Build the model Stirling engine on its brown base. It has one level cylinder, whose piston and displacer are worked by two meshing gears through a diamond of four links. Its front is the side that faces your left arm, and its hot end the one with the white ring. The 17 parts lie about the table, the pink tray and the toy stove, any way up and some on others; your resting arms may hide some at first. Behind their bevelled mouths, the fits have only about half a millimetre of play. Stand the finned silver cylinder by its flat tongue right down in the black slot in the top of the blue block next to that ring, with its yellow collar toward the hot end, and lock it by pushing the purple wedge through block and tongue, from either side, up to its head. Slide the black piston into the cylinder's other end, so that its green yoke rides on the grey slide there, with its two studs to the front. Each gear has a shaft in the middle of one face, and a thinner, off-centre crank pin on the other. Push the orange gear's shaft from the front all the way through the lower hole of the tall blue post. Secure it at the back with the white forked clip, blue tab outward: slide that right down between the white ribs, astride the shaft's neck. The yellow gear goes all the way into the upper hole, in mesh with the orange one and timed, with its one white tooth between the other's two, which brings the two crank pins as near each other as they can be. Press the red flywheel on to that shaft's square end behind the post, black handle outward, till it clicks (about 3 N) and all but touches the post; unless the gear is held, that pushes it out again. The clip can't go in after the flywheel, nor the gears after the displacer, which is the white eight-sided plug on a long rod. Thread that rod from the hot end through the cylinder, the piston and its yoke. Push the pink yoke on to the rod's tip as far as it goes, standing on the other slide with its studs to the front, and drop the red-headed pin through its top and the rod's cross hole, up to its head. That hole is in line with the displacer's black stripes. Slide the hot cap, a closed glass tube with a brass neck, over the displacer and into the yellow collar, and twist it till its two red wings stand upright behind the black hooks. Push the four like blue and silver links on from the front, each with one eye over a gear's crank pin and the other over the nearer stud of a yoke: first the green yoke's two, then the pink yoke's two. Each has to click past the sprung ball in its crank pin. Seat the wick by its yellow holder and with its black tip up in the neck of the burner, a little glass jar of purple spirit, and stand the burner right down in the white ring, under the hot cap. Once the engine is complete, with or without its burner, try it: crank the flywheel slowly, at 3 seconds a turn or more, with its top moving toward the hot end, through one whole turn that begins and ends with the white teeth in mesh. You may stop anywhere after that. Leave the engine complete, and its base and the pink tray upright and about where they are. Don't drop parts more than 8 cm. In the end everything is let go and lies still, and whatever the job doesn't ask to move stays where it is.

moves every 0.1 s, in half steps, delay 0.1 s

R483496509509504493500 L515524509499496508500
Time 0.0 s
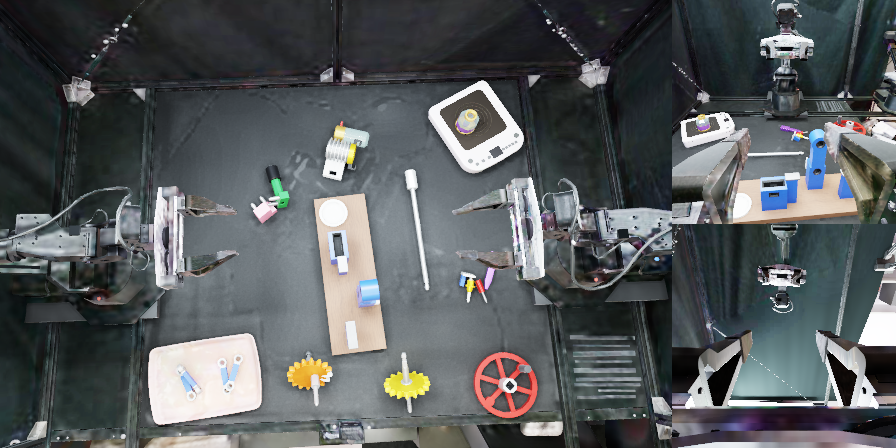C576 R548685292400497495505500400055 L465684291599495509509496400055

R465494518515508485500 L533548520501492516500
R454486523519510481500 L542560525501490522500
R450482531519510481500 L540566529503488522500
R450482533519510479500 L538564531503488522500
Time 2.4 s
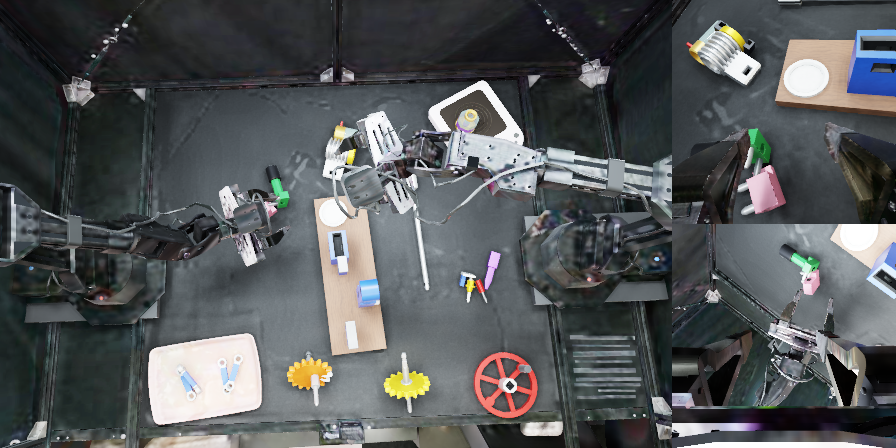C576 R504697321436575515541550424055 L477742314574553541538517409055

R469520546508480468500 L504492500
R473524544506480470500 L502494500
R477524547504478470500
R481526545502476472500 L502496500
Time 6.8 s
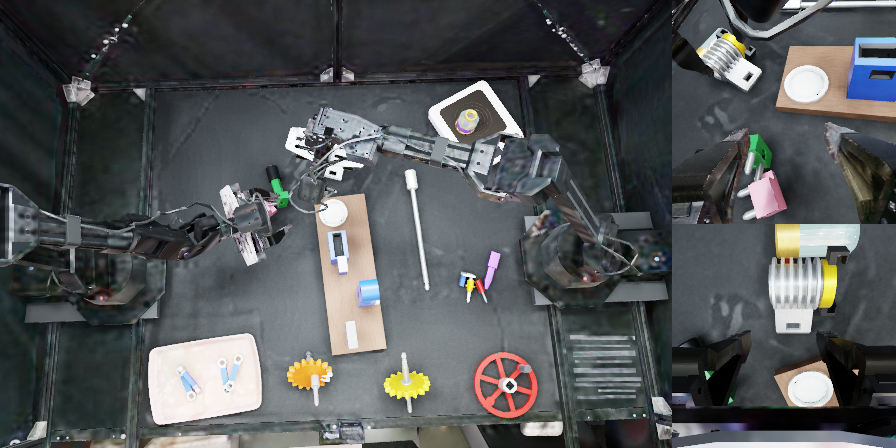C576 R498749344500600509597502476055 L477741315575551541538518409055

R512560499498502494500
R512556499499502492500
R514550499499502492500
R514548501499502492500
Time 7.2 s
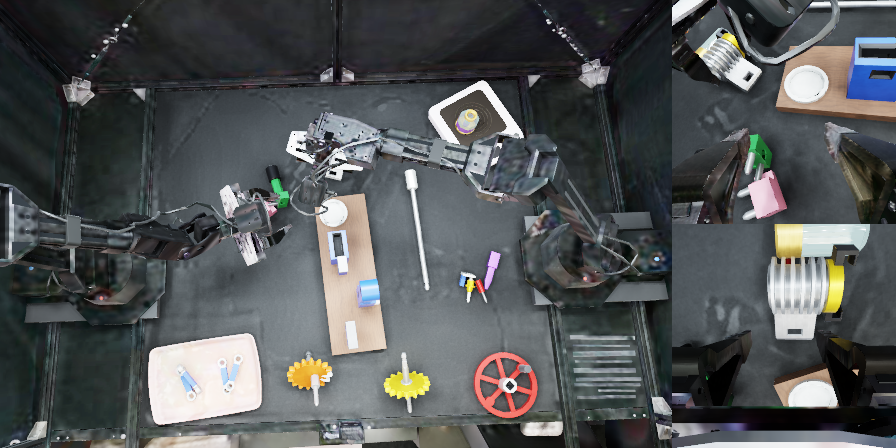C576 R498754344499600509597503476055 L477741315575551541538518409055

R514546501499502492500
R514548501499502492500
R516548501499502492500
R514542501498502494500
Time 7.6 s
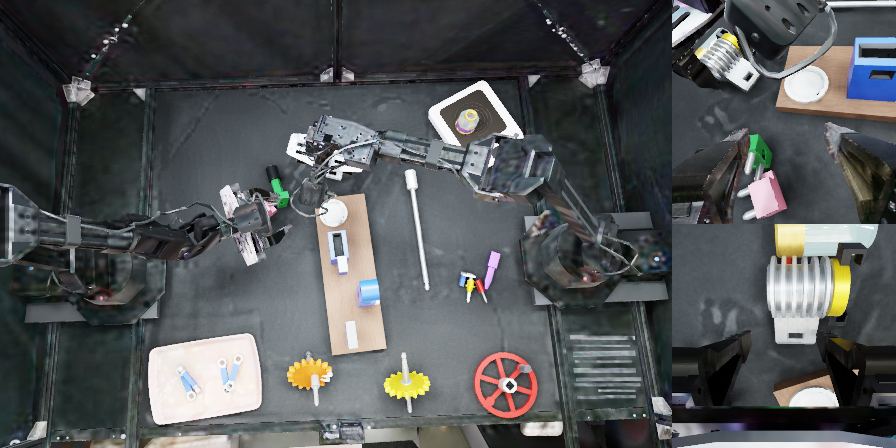C576 R498757344500600509597503476055 L477741315575551541538518409055

R514536501498502494500
R516534501499502492500
R516532499499502492500
R514530497499502492500
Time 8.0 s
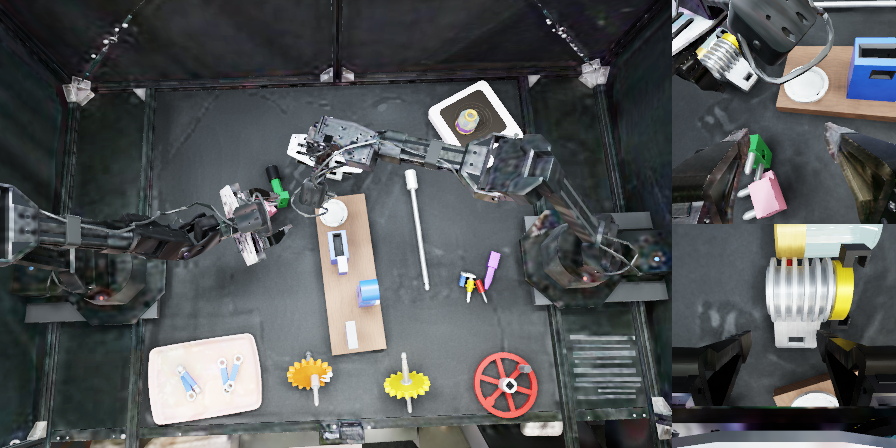C576 R498758344499600509597503476055 L477741315575551541538518409055

R514530497499502492500
R514530497499502492500
R512524499498502494500
R512522497
R510522499
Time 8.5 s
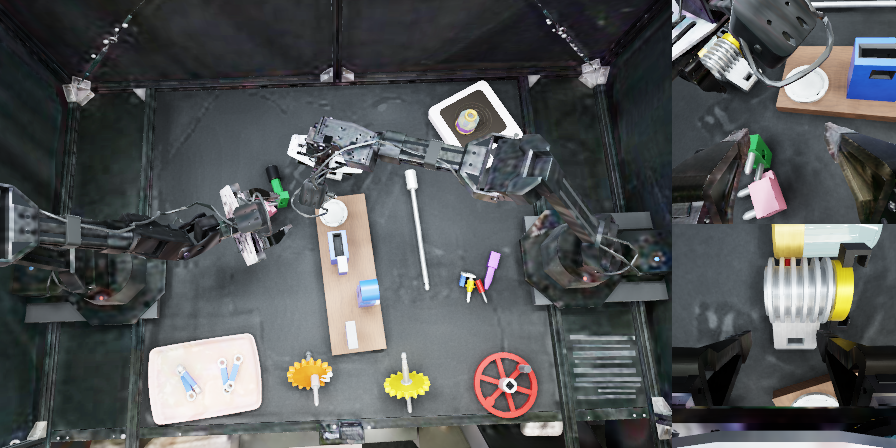C576 R498759344500600509597502476055 L477741315575551541538518409055

R510522499
R510522499
R510522499
R510522499
R512522497
R510522499
R510498497
R510476495498502494500
R507454492
R496434496
R490444495
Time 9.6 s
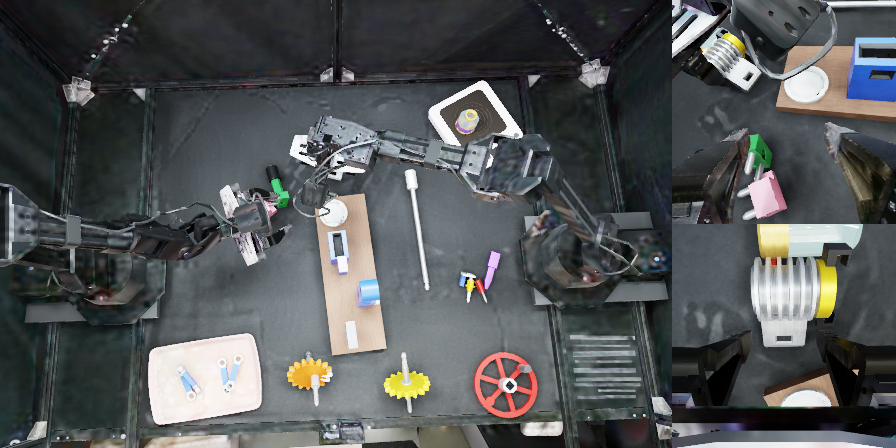C576 R501757344505600507597497475055 L477741315575551541538518409055

R490462497
R492478499
R492482497
R492480499
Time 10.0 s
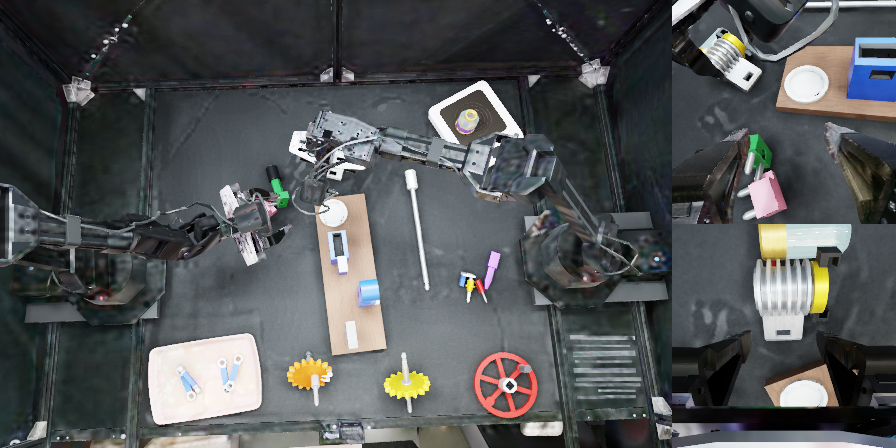C576 R501753344505600507597497475055 L477741315575551541538518409055

R492482497
R492486499
R494490498
R496494498
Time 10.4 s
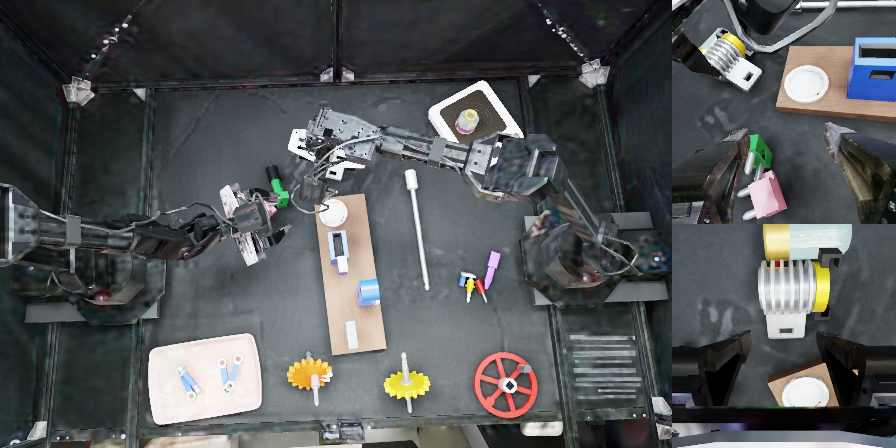C576 R500751344503600508597499474055 L477741315575551541538518409055

R498496498
hold
hold
hold
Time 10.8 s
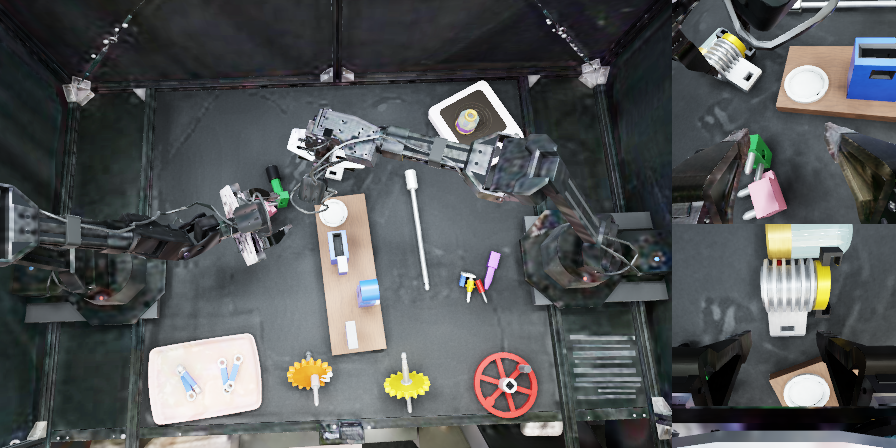C576 R500750344503600508597499475055 L477741315575551541538518409055

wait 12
R502518500
R504534500
R506534500
R506536500
R508540503
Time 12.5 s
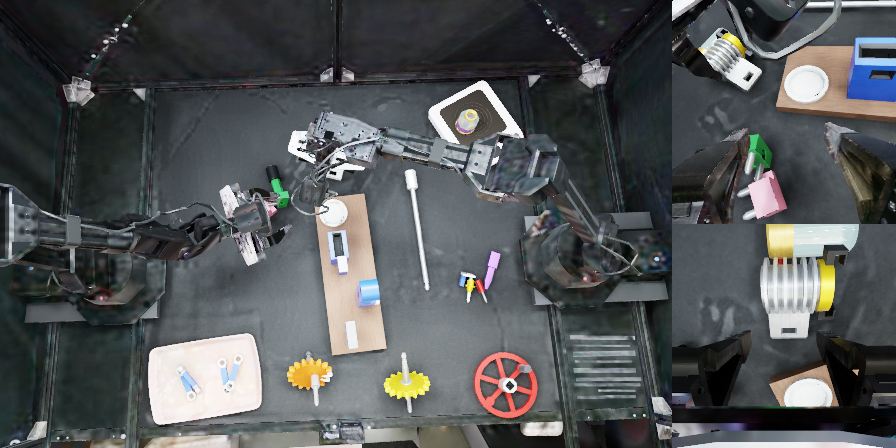C576 R500753343501600509597501475055 L477741315575551541538518409055

R508544501
R508542501
R508542501
R510542501
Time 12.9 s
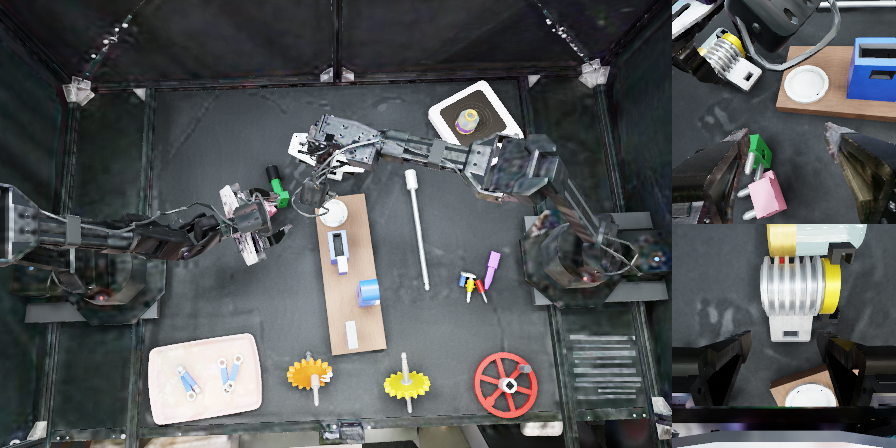C576 R499755344500600509597502475055 L477741315575551541538518409055

R510542501
R510544501
R510538501
R510532501
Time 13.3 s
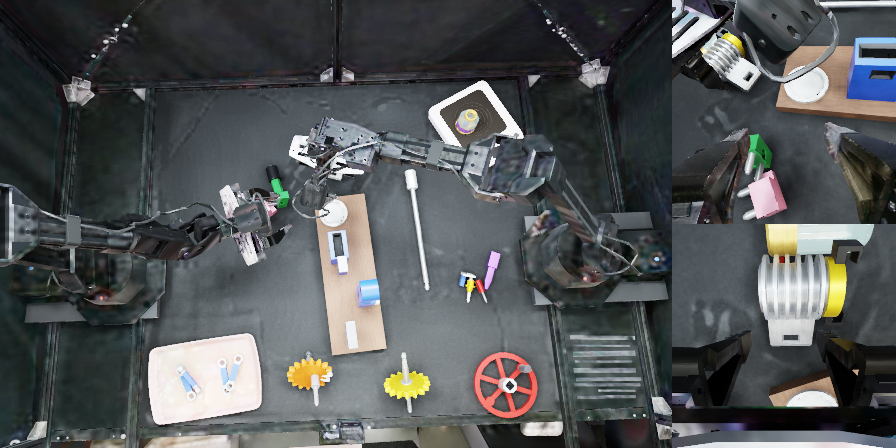C576 R499758344500600509597502475055 L477741315575551541538518409055

R510528501
R510526501
R510526501
R510526501
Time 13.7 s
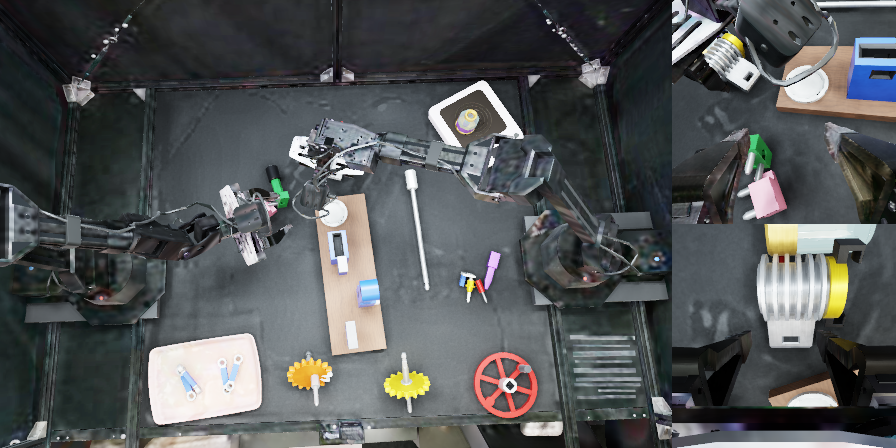C576 R499759343501600509597501475055 L477741315575551541538518409055

R508520503
R504510502
R504504502
R504502502
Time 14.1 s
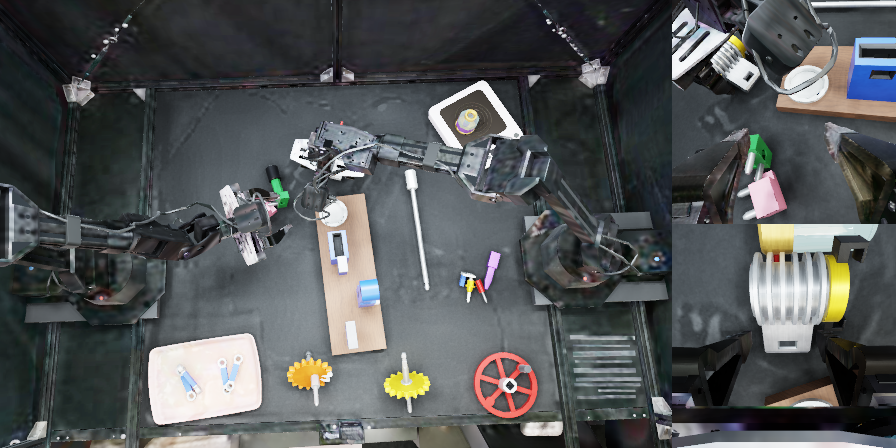C576 R500762343503600508597499475055 L477741315575551541538518409055

hold
R500500502498500500460
R500500502500500500460
R500500502500500502460
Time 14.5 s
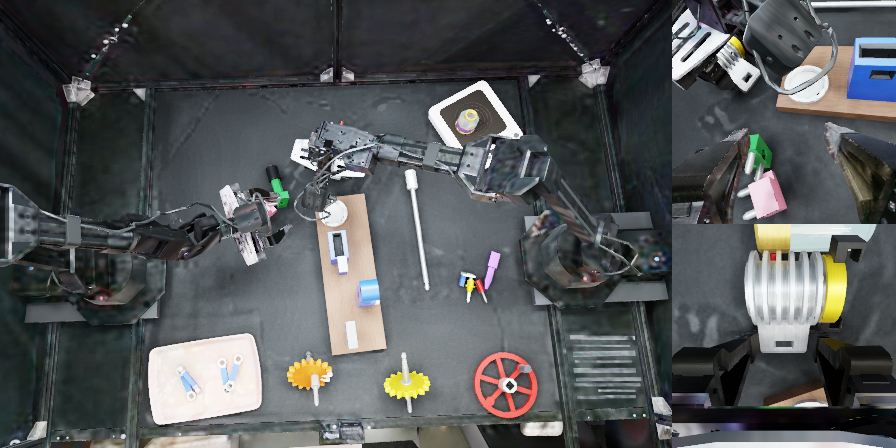C576 R501762343503600508597499475042 L477741315575551541538518409055

R498498502500498502460
R500498502500500502460
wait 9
R500470500 L477478480491502491500
R500444500 L456454465481504481500
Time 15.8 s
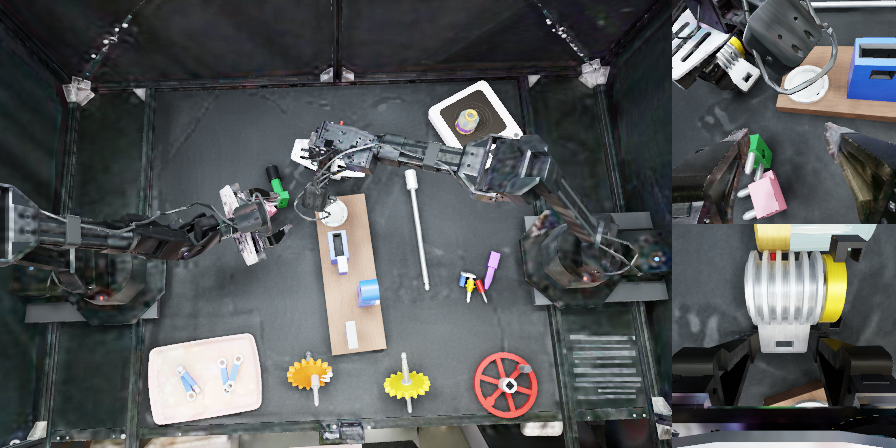C576 R501762343503600508597499475042 L477740314576551541538517409055

R514448501504488500490 L467452456469504482500
R520456501512474503490 L489462453461504487500
R536472496514464503490 L511470457456502493500
R551486489514460501490 L525468462456502497500
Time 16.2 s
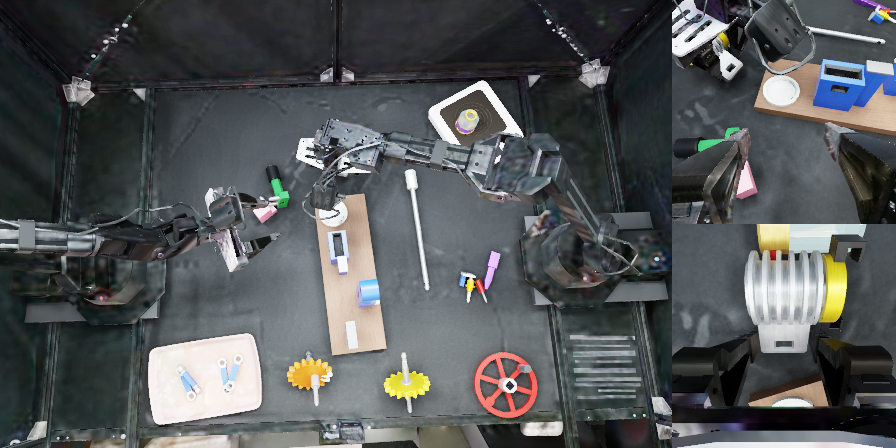C576 R505759344505599510598497483042 L473732307582549530538494408055

R559484480514458499490 L534458464458500497500
R566482472512456499490 L538456466458500499500
R568474466510458501490 L538456470460500501500
R569470462508462503490 L538456474462500501500
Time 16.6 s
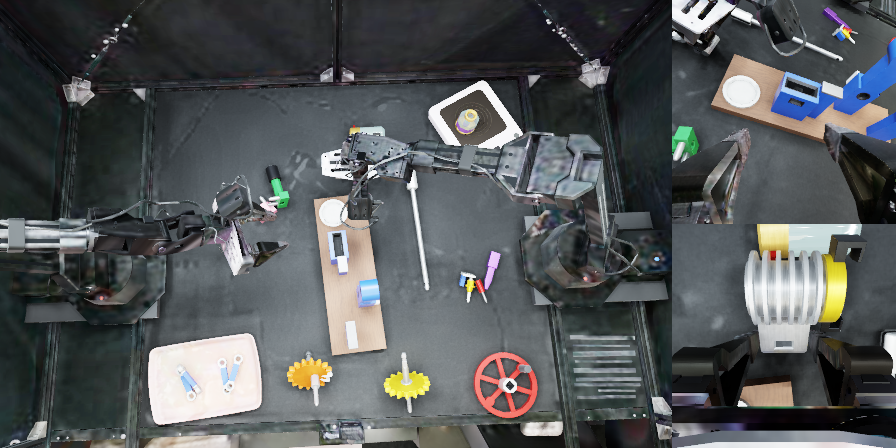C576 R517759342503598517600496506042 L479725300582554517538469413055

R556472466508468503490 L531462480470500502500
R553470459508468505490 L529464484472500504500
R553466453506468504490 L531462482470498506500
R551464451506468506490 L531462484472498506500
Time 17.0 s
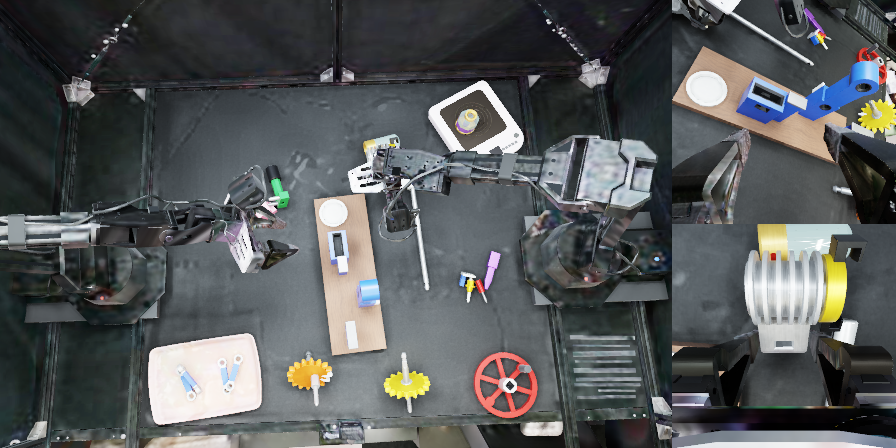C576 R529755336499598521597496524042 L484718296582558506539453421055

R550464447505468508490 L531460484473500508500
R548462443507466511490 L533456484471498510500
R540464446505468510490 L529462486473498510500
R538460440507464514490 L533452486471498512500
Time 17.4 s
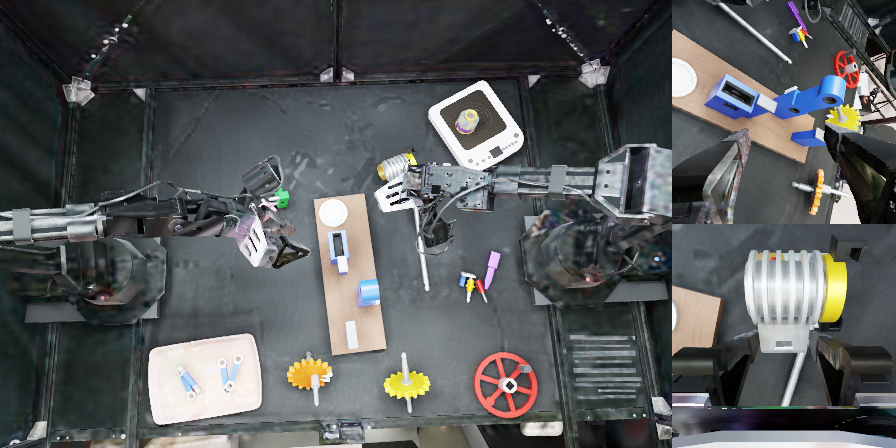C576 R538749328490597523591500540042 L489711293579562496543441432055

R541456433507462516490 L537442486465496516500
R535452426507460520490 L541436487463494520500
R529454424507460520490 L541434489464492522500
R523456427507460522490 L541436493466492524500
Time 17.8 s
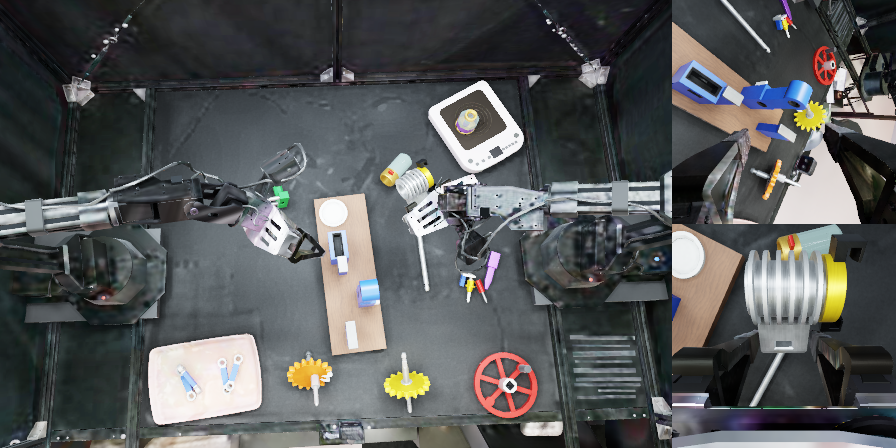C576 R545739315471593522579510561042 L496700290571568483553431451055

R519458429507460522490 L540434497468492526500
R515458431507460522490 L542438503470490528500
R508458432507462522490 L544440505472488530500
R504456434506462524490 L549448511476486530500
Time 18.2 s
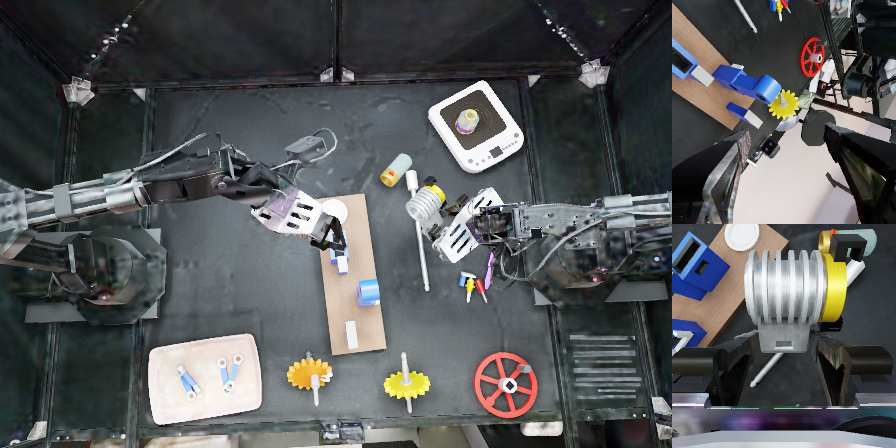C576 R548729303453586517561519577042 L503690289560575473568434469055

R502456434506462524490 L555454514478484533500
R500456436507464522490 L565470516480486531500
R496454438507464522490 L573482519484486527500
R495468454505474516490 L555488516491490517500
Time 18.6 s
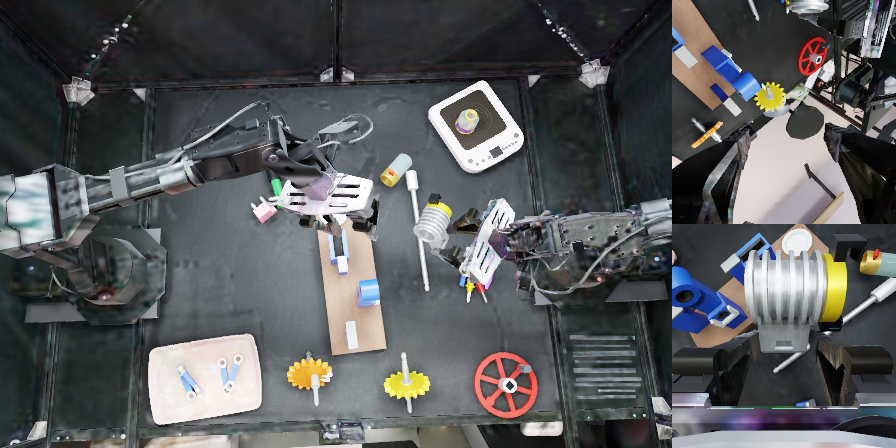C576 R549721294438578509544525587042 L513685291549581468581444483055

R491470461505478514490 L555502510495494510500
R485468461505478514490 L562512504498496506500
R481466459505476514490 L564520502498496504500
R482470465505480510490 L548510495
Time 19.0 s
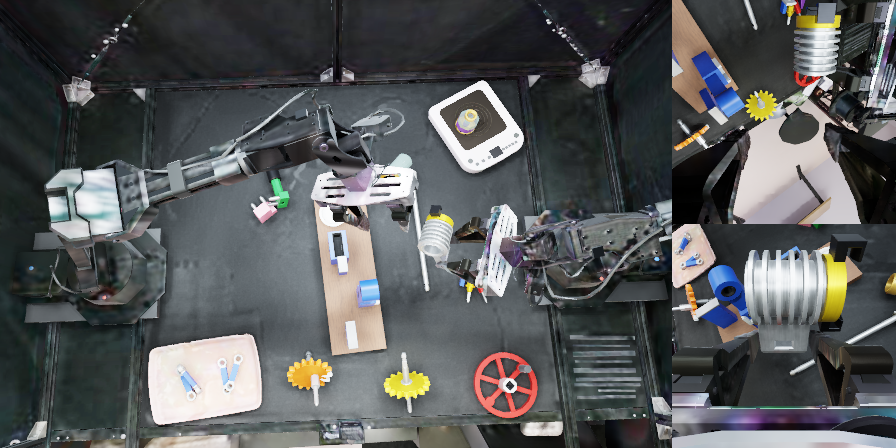C576 R548715288430571502530527592042 L524688295544584468586451490055

R471474480504490506490 L525498488
R461478489504496504490 L507490486
R456484493 L501486488
R460488497504498500490 L499486488
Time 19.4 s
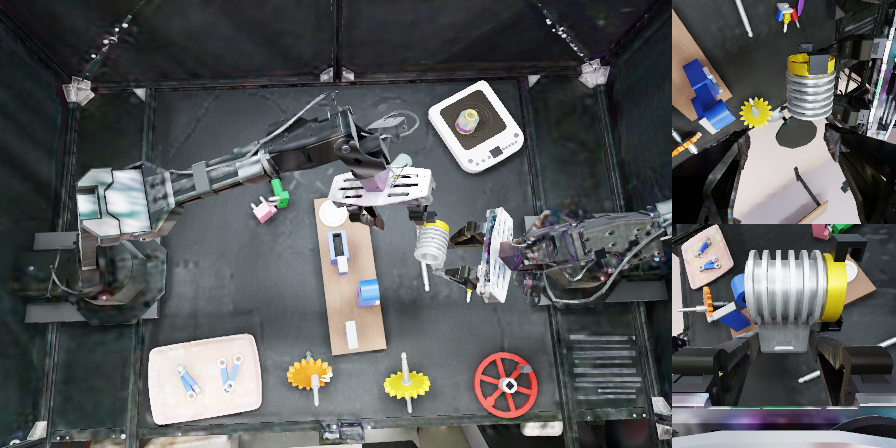C576 R545711285427569499524527593042 L529691295544584468587452491055

R464490498 L499484488
R468490498504500500490 L499486488
R470492496 L499488492
R472492496 L499490492
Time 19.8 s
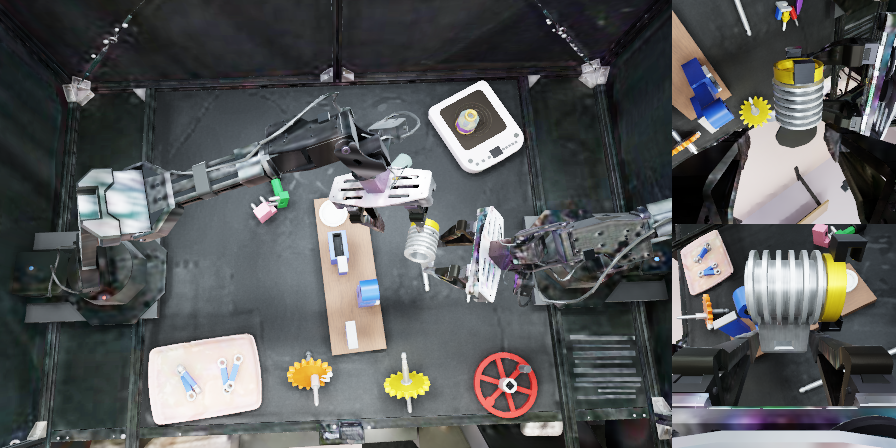C576 R541710286427569500524525594042 L529690294544584468587451491055

R472492496 L498492496
R474492496 L498494498
R480494497 L498494500
R484494495 L498494500
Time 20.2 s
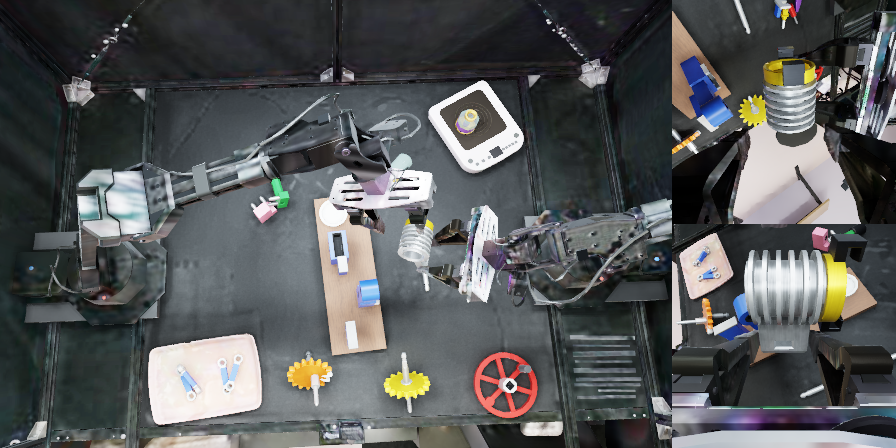C576 R539709286427569501525525593042 L529690294544584467587451490055

R486496495 L498496500
R486498495 L498494500
R486498495 L498496500
R486496495
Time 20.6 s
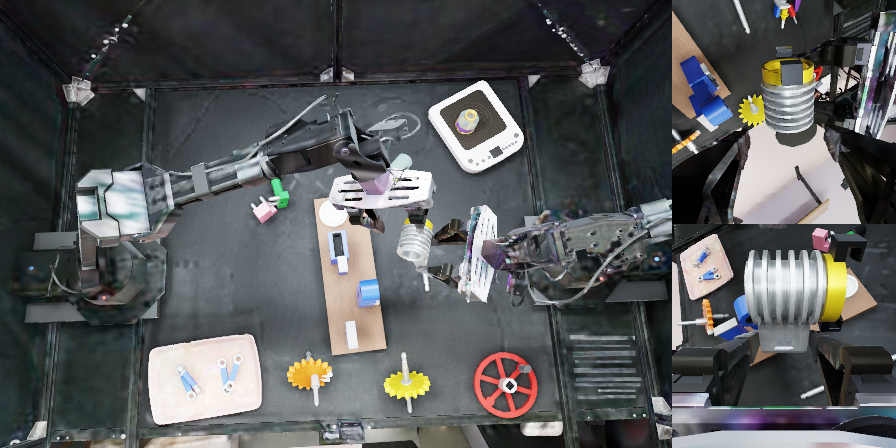C576 R538709286427569501525525593042 L529689294544584468587451490055

R492498495
R494498496
R496498498
hold
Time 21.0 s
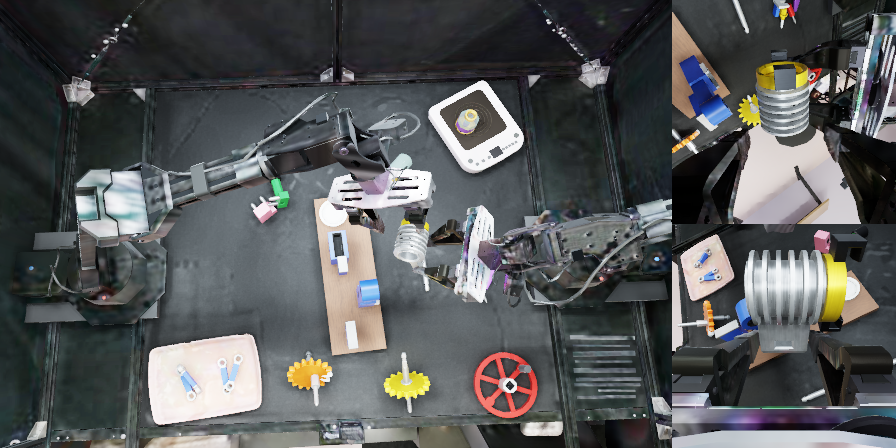C576 R537709286427569501524525594042 L529689294544584468586451490055

hold
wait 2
L511520493500500504500
L517536487
L519536485
